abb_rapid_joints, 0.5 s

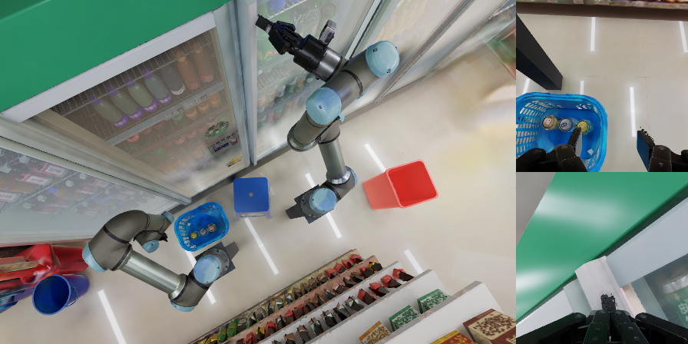R joints 282 -126 41 -256 -113 36, 475 -239 1841, 77 56 30, 63 -63 -45, 0. L joints 112 -33 123 -161 -83 22, 270 605 677, -35 0 -94, -1 100 0, 61. Camera 49 18 2397, 18 -10 -98, -50 -87 0
T_ROB_R: MoveAbsJ [281.8,-126.3,40.9,-256.0,-113.1,36.4], vmax, fine, tool0;
T_ROB_R: g_MoveTo 0.0;
T_ROB_L: MoveAbsJ [112.5,-33.4,123.0,-161.4,-83.1,21.7], vmax, fine, tool0;
T_ROB_L: g_MoveTo 60.5;

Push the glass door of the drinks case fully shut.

T_ROB_R: MoveAbsJ [281.8,-126.6,41.0,-255.6,-112.8,36.2], vmax, fine, tool0;
T_ROB_L: g_MoveTo 60.2;
